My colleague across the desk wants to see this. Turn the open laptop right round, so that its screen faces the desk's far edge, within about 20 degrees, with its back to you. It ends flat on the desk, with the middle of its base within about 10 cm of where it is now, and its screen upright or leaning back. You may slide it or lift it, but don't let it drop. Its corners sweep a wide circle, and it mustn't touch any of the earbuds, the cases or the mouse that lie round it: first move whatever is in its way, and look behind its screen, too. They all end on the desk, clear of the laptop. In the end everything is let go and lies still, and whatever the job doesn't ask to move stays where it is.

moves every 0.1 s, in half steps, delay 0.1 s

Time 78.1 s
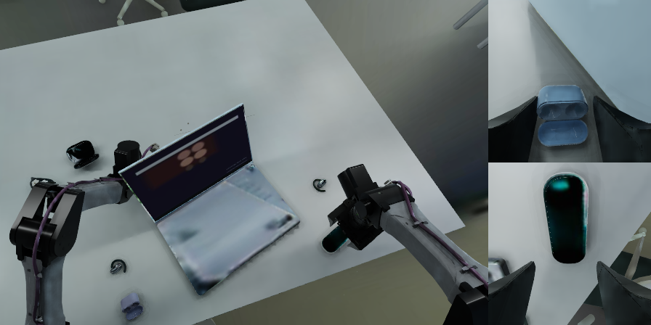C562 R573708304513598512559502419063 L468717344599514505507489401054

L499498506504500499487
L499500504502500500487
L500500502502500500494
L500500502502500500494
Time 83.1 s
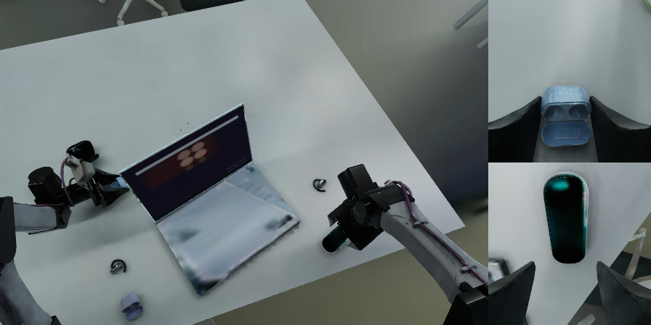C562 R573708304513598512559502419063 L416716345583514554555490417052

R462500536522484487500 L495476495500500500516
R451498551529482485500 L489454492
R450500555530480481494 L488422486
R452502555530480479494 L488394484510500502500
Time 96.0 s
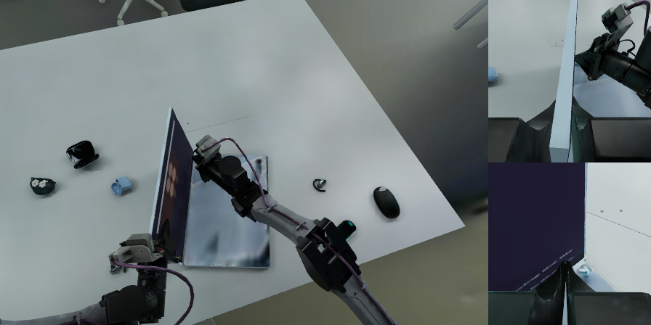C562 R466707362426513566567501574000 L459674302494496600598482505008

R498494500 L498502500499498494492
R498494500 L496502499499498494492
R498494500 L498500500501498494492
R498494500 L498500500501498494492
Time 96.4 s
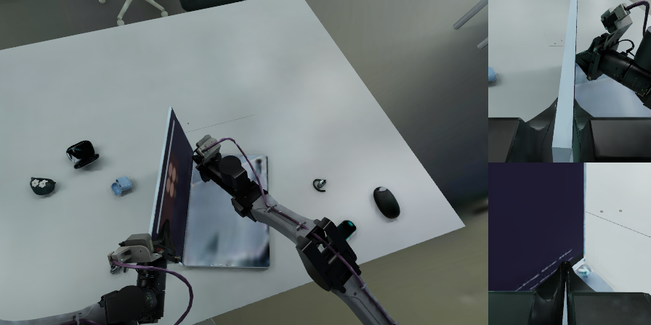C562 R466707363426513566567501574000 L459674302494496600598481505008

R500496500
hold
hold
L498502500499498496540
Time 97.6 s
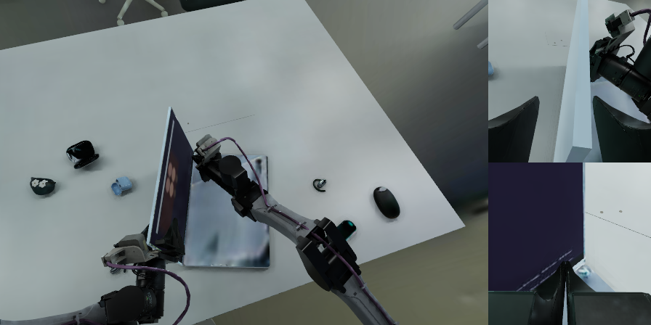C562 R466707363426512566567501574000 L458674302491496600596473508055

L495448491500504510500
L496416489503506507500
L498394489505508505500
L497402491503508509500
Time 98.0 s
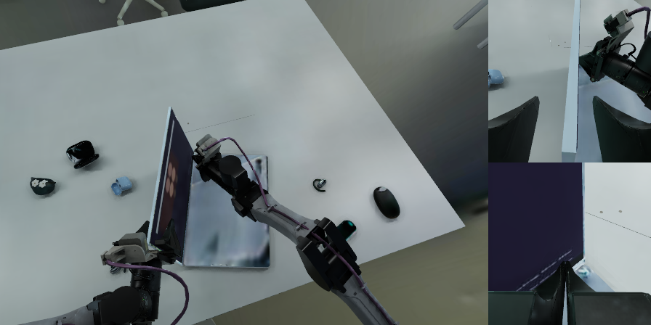C562 R466707363426512566567501574000 L457668300494497600599484505055

L497404491501506504500
L499400492
L499402492501502492500
R519484497 L504426525487504496500
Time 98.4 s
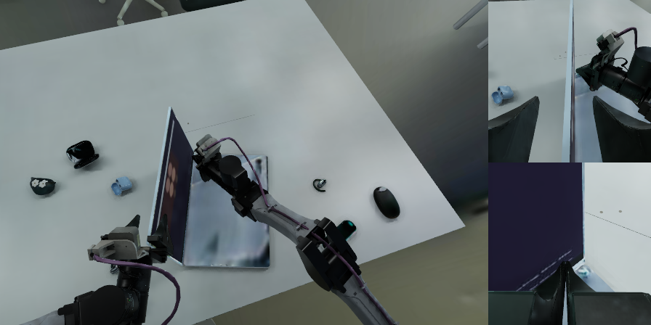C562 R466707363426512566567501574000 L456656299497497600600491503055

R537470496 L511448555472506497500
R535466496 L518458552479504478500
R531430485505500505500 L525470543481504466500
R526408464507500509500 L518490537476504476500
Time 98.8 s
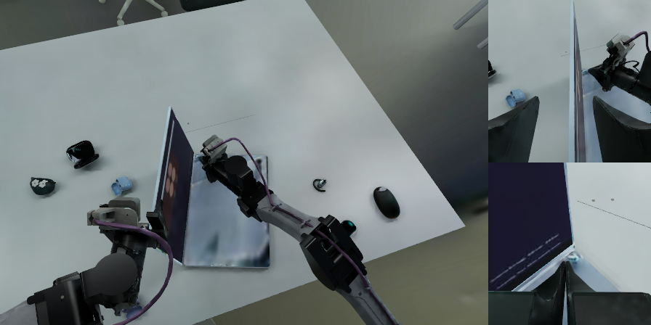C562 R471709363427515567568501573000 L456647304498509600600501502055

R525404449507500509500 L513490543473502481500
R517404444505502509508 L515484541473500477500
R512412439505504509508 L518484539473500479500
R506420430503504509507 L516486539473500479500
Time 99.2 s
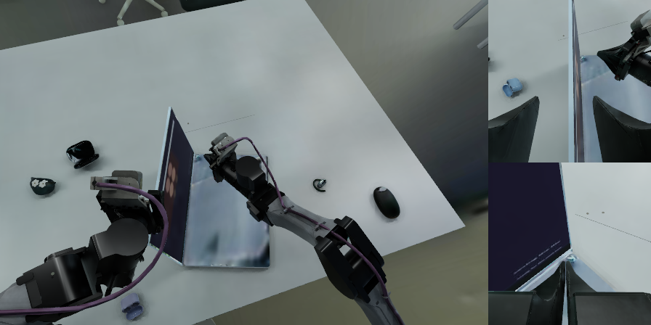C562 R477695357428510568569502572003 L456647310500528596600500500055

R499444443501502506500 L515488531481500481500
R497444443501504506508 L515488531481500483500
R500442441503508509508 L513488533476500488500
R501434431503508509505 L512486540474498488500
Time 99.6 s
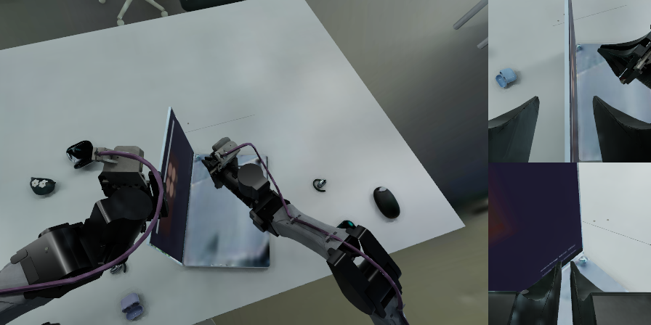C562 R477686349428507569570503572011 L457647314502542591600497500055

R497440443503506509500 L513488533482498487500
R497436445503508509506 L513490531482498487500
R498440441503510509506 L509492532477500490500
R495440430503512509500 L510492540473498489500
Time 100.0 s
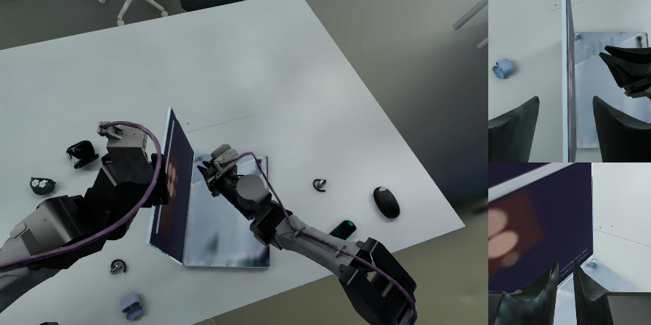C562 R477678341429503571571505570015 L457646318503553585600496499055

R495448442503510507500 L511496532482498489500
R497446445503510507507 L511498530482498489500
R497448443501512506507 L502500527479498490500
R495444432501514506505 L500502535477498490500
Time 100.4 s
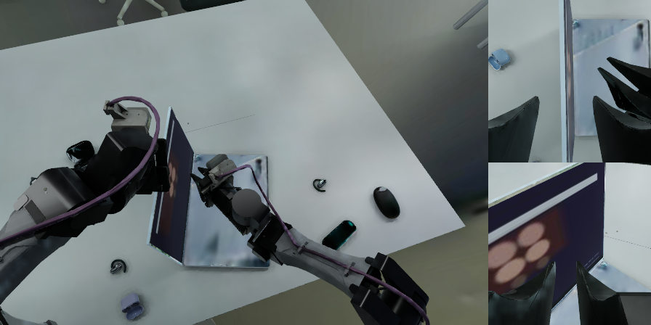C562 R475669331432499574573506568023 L458646322504566575600495499055

R495456442499510506500 L501504529483498491500
R495458442499512506509 L504508525486498489500
R496462440499516504509 L501508520487496492500
R495458434499518504505 L496510524487496494500
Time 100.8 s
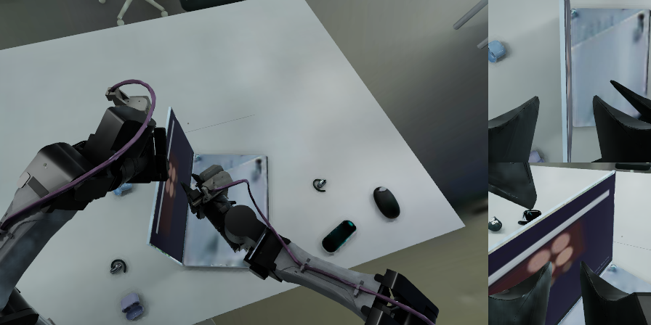C562 R472660322435496576576509565031 L457647325507574567600492499055

R495462442500512502500 L498510522491494494500
R495456444499514504507 L499508518495494495500
R492450440501518504507 L500502514499494496500
R487440431501520506505 L496500513501494496500
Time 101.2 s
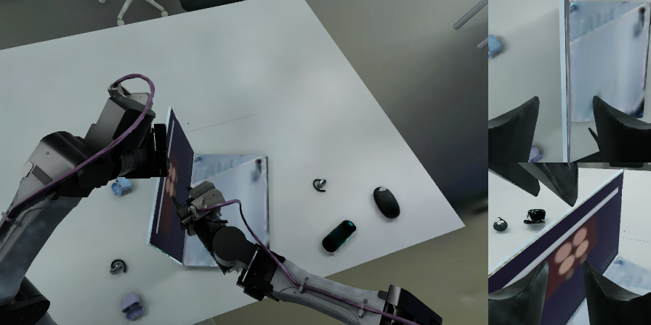C562 R470658313438497579578509562036 L457648326508577563600491499055

R489442441503516507500 L496500513500494498500
R491448444503518505509 L493502515500494498500
R492456440502522502509 L496502512502494500500
R486460429502524500505 L497502508
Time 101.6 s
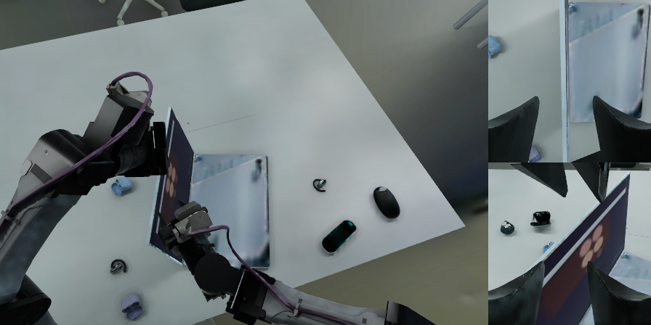C562 R466652302445496583582511556046 L457648327508577563599489500055

R488476439502518498500 L499500506
R485508445501520492507 L499500506
R479540444501522484507 L499500504
R472554437499526480505 L498496502
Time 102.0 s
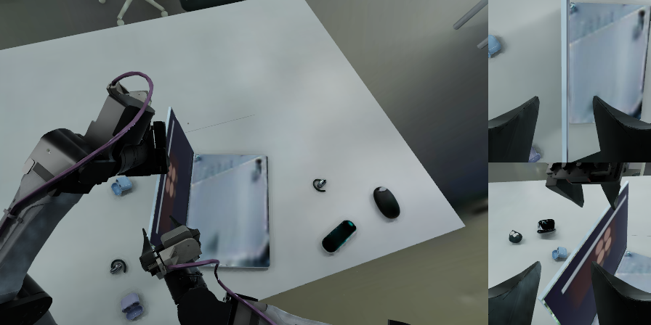C562 R463645291451493587586513549053 L457649328508577563599489501055

R477554443499518480500 L498496502
R484564451499518480500
R485568457501520482500
R482582452501522480500
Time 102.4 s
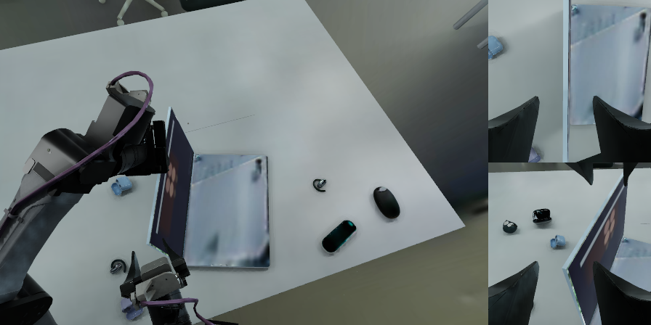C562 R459651282458497591590508542055 L457648328507577563599490502056

R483574457501516480500
R488576464501514480500
R494568475503514484500
R494570477503514484500
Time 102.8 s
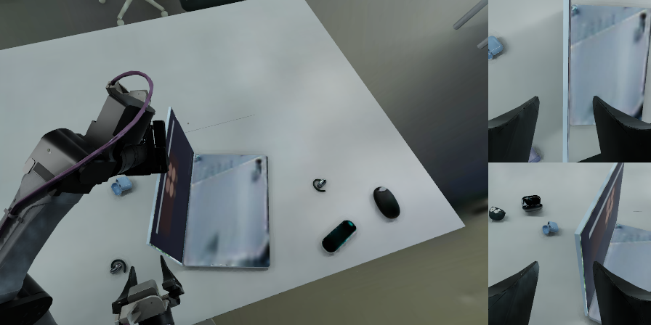C562 R457660276464499593593502536055 L457648328507577564599490502056

R492572474503510482500
R492562474501508484500
R495552481502506486500
R496544487502506488500
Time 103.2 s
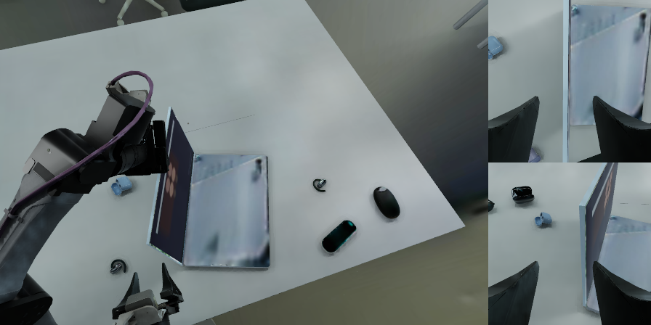C562 R456667274468500595595497532055 L457648328507577564599490502056

R496546489502504488500
R494548489500502488500
R494546487500502488500
R494546487502502488500
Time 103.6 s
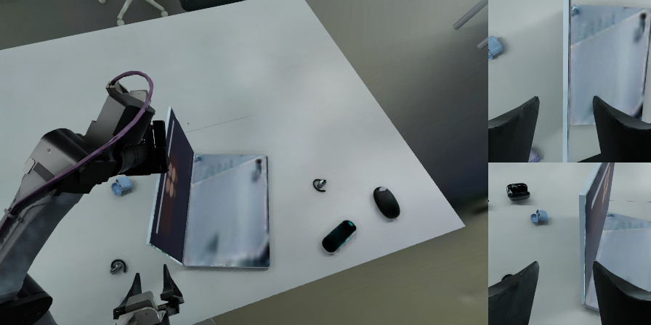C562 R456670274471500596595496529055 L457648328507577564599490502056

R494550487502502488500
R494548487500502488500
R494540487500500488500
R494534485502500490500
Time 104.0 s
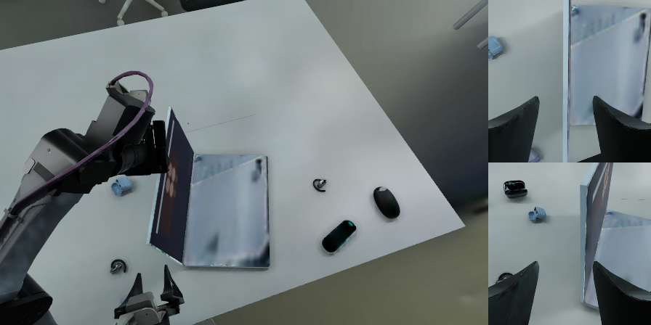C562 R456673274472500596596494528055 L457648328507577564599490502056

R494532485501500492500
R494532485502500490500
R494534487500500488500
R494528489500500490500
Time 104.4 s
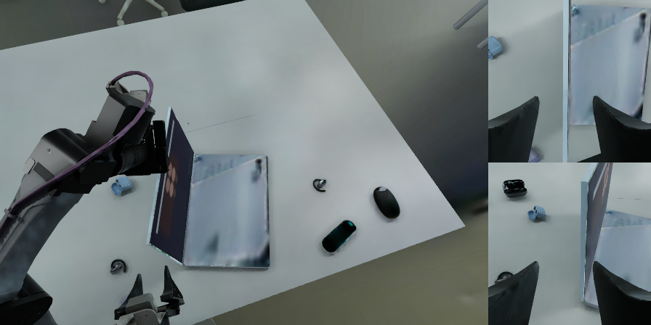C562 R456674273472500596596493528055 L457648328507577564599490502056

R497512493
hold
R500494500
R500496500
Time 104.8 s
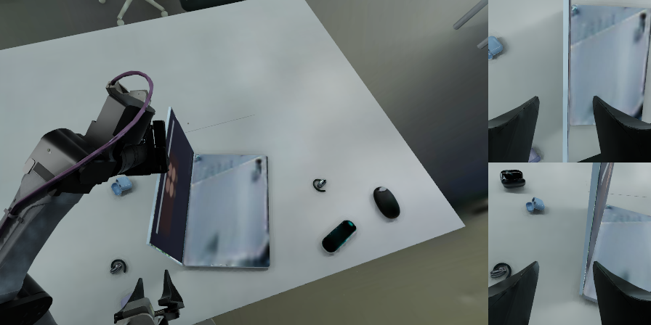C562 R456677272472501596595489528055 L457648328507577564599490502056

hold
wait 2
R502498523502506500496 L504512515500500498496
R505498543502512500500 L505526533
R509502566502518500490 L502548547496502501490
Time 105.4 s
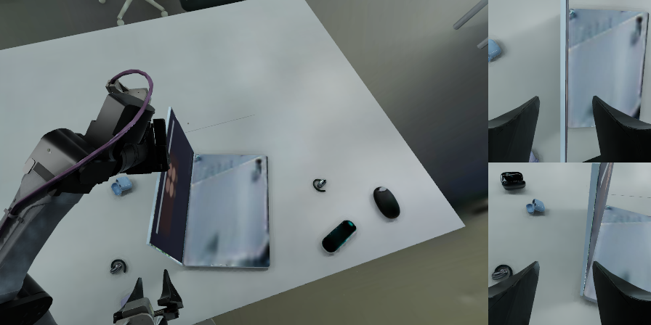C562 R456677272472501596596490528055 L457648329508576565599489502055

R515508590503524496493 L499568557491502505492
R516510596503526496491 L504582561489504506491
R518510588503524496494 L508596560486504510495
R516508576503520496491 L508594552486506510492
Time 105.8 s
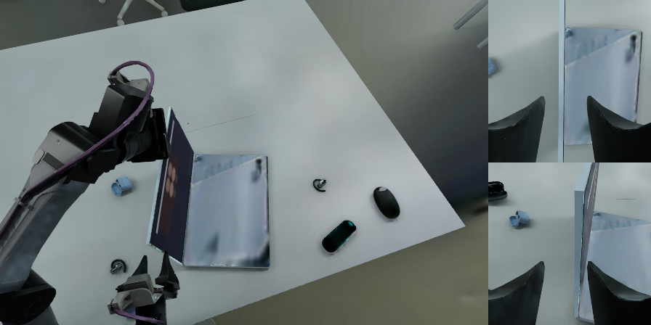C562 R456676285484499599598491516042 L458651339509573568599485502042

R513506569503518496494 L506586550488504508494
R512506565501518496494 L503578545489504506493
R512508561501518496500 L501576543489504506500
R513508557501516496500 L502574539489504506500
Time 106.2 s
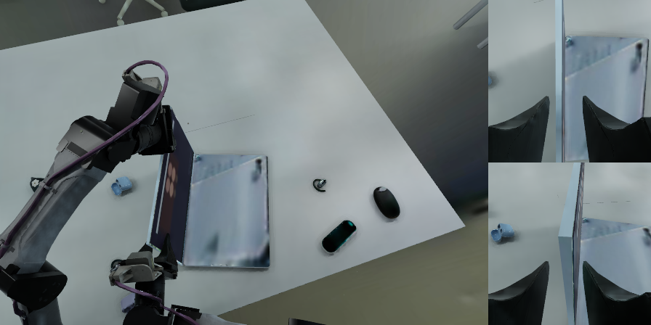C562 R457676294492498600599492508034 L459658346509573568599486501034

R514510553501514494500 L504568537489504506500
R512512538501510494500 L504554525491504505500
R510512524501506494500 L503540517493504503500
R506510513 L500526510494502501500
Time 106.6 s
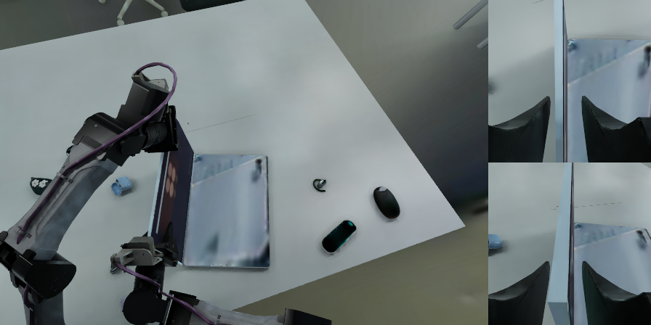C562 R458676301500498600600491500033 L460665351509575566599488501032

R504508511 L497528506493502503500
R502508511501502496467 L497526508493502503468
R502508511500502498467 L497528506493502503468
R503508509498502498486 L499526506493502503487
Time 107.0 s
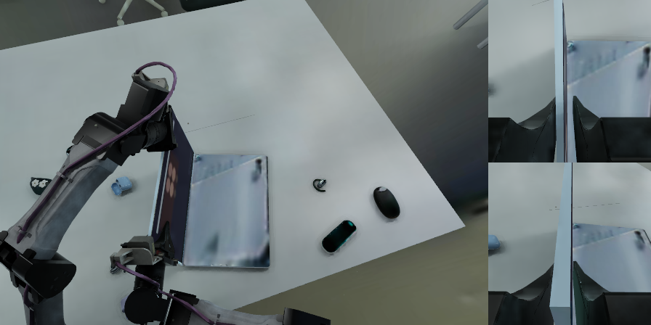C562 R459676302501497600599490499010 L459665352509575566599488500010

R499508508500498500495 L507524505494500501495
R499508508500498500495 L505524505496500501495
R499510508500498500495 L505522505496500499495
R493494505500492500495 L499510506496494499495
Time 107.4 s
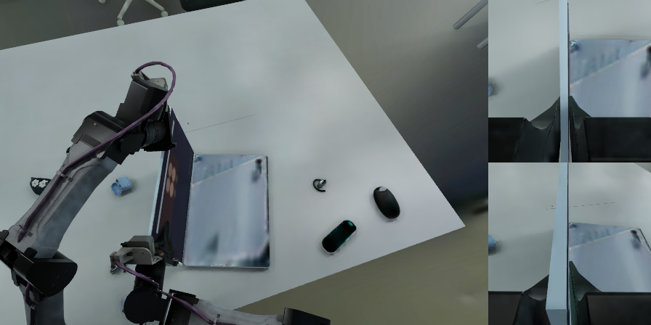C562 R459676302502498600599489498006 L459665352508576565599489500006

R485478504500486498495 L492496509496486499495
R482466501502482500495 L488486510498480500495
R476454500502478500495 L486474512502476498495
R476454496502476500495 L483474507505474497495
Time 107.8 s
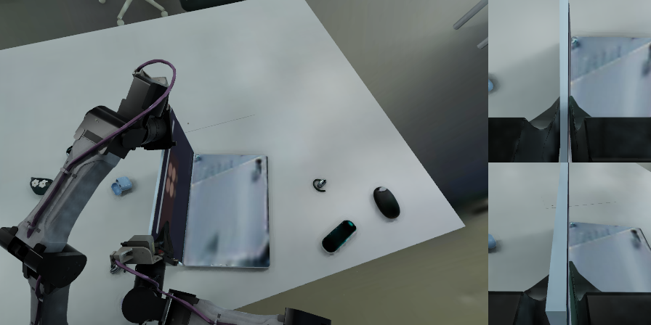C562 R459676302502498600599489498006 L459665352507578562600490502006

R477454492504472503495 L481474505509472495494
R480456485504468501495 L476474496511468496494
R484458477504464501495 L469474489511464496494
R487458465504460501494 L461474477511458498494
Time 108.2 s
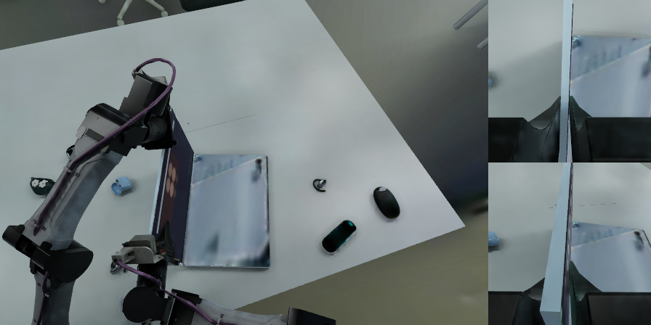C562 R460676302497499600599488502007 L459665352505579562599490505007

R487458457504454501494 L451474465509452497494
R490458448504452501493 L445474454507448497494
R493458444502450500492 L442474446507448497494
R496458440502450502492 L443472442507448497493
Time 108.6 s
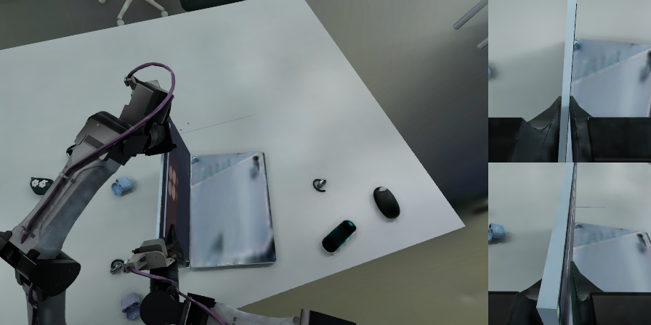C562 R463676299485499599598488515008 L457665349498577564598488518007

R496458437504448503493 L445472438507448497493
R497458435503448505493 L450470435507450497493
R497458435503446505493 L451470431507450497493
R499458433503446505494 L455470430509452497493
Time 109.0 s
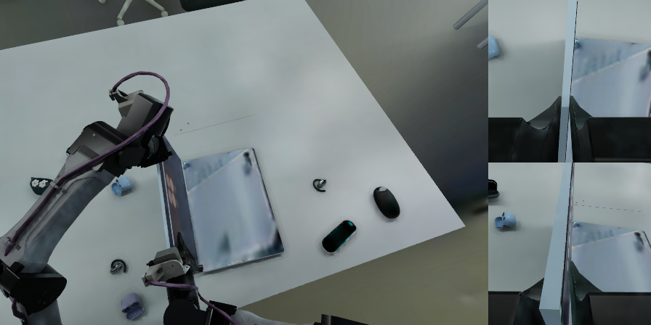C562 R467676294470499595595487529007 L453665342487578562593488535007

R499458433503446505494 L459470430509452495494
R499458433503446505494 L463470429509452495493
R503458434503446505494 L467468428509454493493
R505458434503444505494 L472470426511454494493
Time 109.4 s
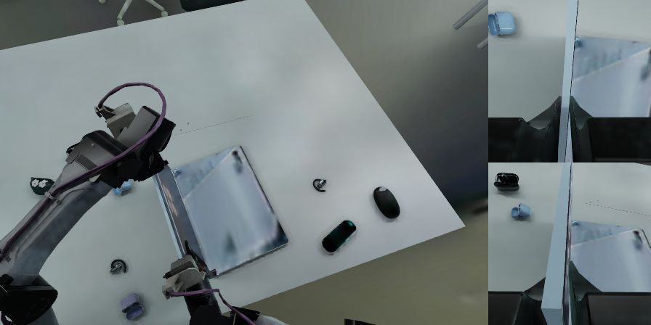C562 R472676289455500590589487544006 L449666334477578558585488551008

R507458434503444505494 L476470425512454492493
R509466437503446505494 L482478428510458491493
R508474439503450505494 L485486433510460491493
R497474447503458505494 L488486449510470491493
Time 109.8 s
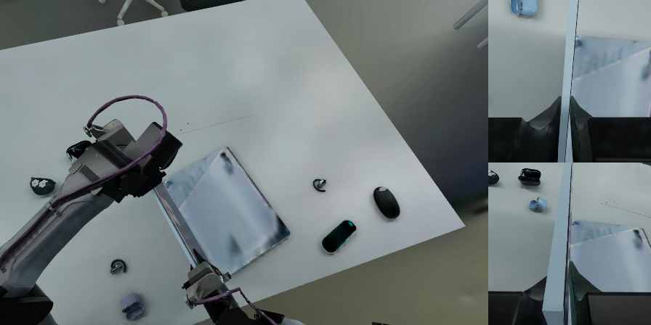C562 R477676284441500581580487558006 L447666324467578553576489564008

R496478449503462505494 L489490454508474491493
R498484451504464503494 L494494452506476491493
R496484453504466503495 L493494456503480492493
R495486455504468503495 L495498459503482492493
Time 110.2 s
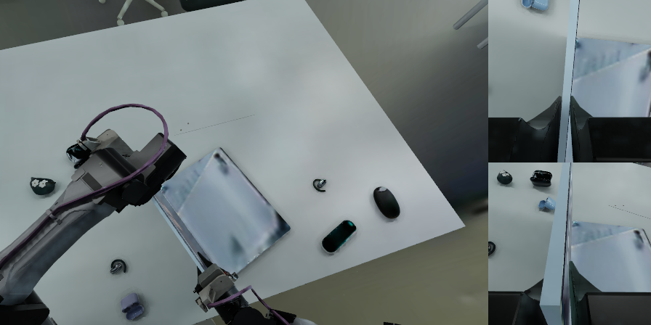C562 R479676283436499577576488564006 L447666321463577552571488570008

R497488457502470500495 L494498461501486494493
R493490456502476498495 L492504460501490492493
R491490458505482497495 L490508462503496492493
R490490462505486495495 L488510464501500492493
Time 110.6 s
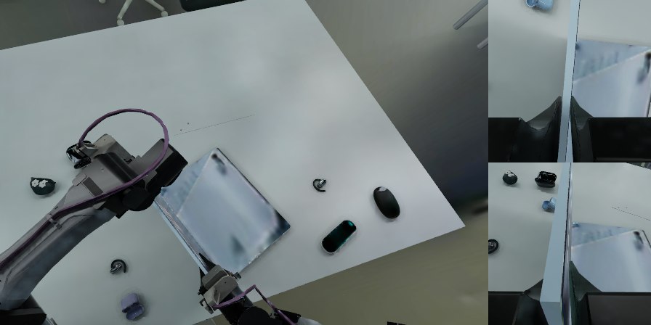C562 R480676282433498574574488566006 L446666319461576553568485572008

R492490464507490495495 L488512464501502494493
R491490468507496495495 L487516465499504496493
R491490468507498495495 L486518465499504496493
R494490473507498497495 L487518467
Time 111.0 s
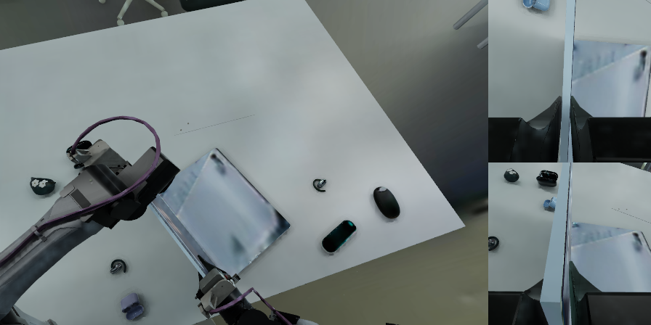C562 R479676281432498573573485567006 L445666317464574556569481570008

R498490475 L493516470492502499493
R500490476 L494516473492500499494
R500488478 L496516473492500499494
R500488478 L496516473492500499494
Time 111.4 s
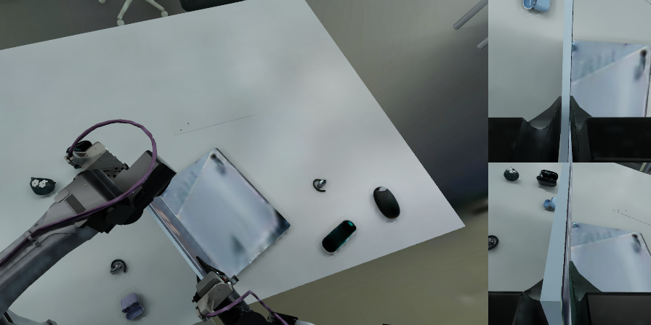C562 R478676280432498573573483567006 L444666316465574558570480568007

R500488478 L496516473492500499494
R500490478 L496516473492500499494
R500490478 L496516473492500499494
R500490478 L496516473492500499494
R500490478 L496516473492500499494
R500490478 L496516473492500499494
R498488477 L496516473492500499494
R500490478 L496516473492500499494
R500488478 L496516473492500499540
R498490475 L496516473492500499540
R500490478 L493508479496500499538
R500490478 L494490489502498500511
R498490477 L493484495504498501506
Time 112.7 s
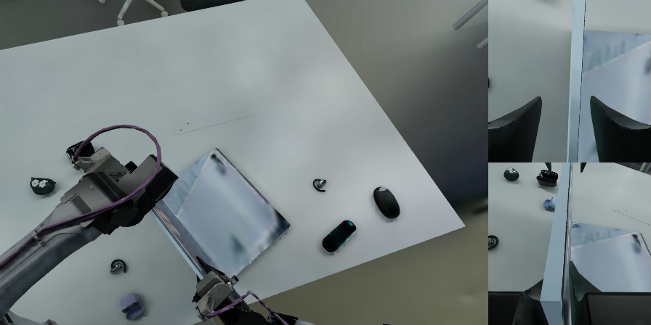C562 R478676280432498573573483567006 L445671314466577553570483569053

R500490478 L494480499506498499500
R500490478 L496482501508500499500
R500490478 L495484503506500499500
R500490478 L494484501501502496500
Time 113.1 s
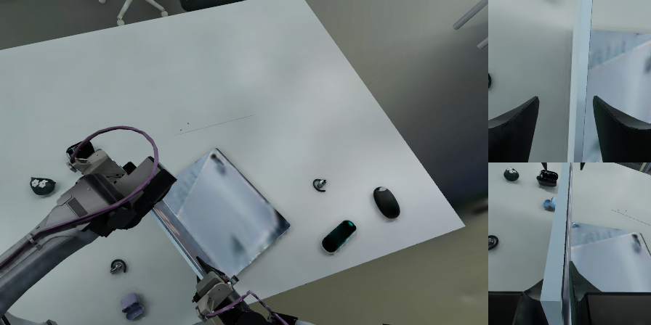C562 R478676280432498573573483567006 L444669313467577554570482569056

R500490478 L495484503498504489500
R500490478 L497468506493510479500
R500490478 L496450510491514468500
R500490478 L501436516490518462500
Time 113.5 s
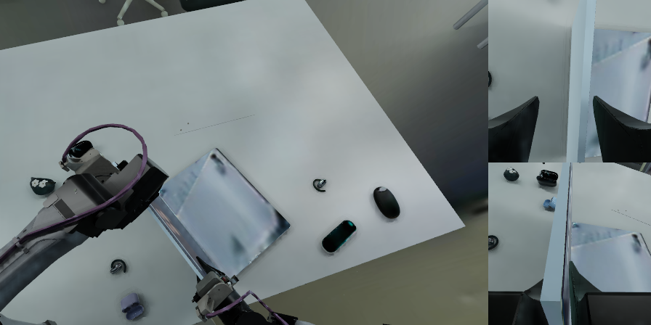C562 R478676280432498573573483567006 L443666312471579554569479569056

R500490478 L508432515489524458500
R500490478 L511442506487526457500
R500490478 L513452494485526459500
R500490478 L516460488486526463500
